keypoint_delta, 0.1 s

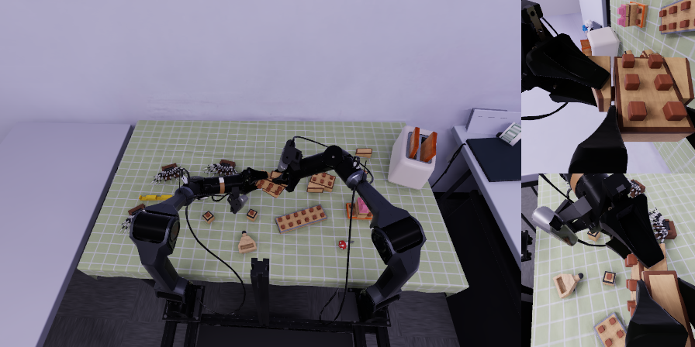R 37 779 532, -72 67 20, 26 -1 97, 31. L -18 819 540, 92 26 28, -30 95 9, 63. Camera 1016, -2 82 57, 100 2 0

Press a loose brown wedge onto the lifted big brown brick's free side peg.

R499518502513507519496509459 L505484498518447497489524501
